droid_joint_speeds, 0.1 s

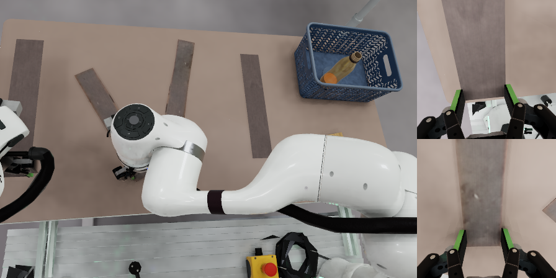R joints 39 41 28 -83 -21 117 45, 339 207 11, -1 -3 -100, 50 -87 2, 56. L joints 22 -39 -8 -161 -4 121 21, 313 489 103, 0 0 -100, 2 -100 0, 64. Camera 146 208 857, 31 -21 -93, -5 -98 20

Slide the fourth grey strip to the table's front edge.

[-0.31, -0.47, 0.19, -0.81, 0.05, 0.30, -0.46, 0.81, 0.00, 0.00, 0.00, 0.00, 0.00, 0.00, 0.00, 0.72]
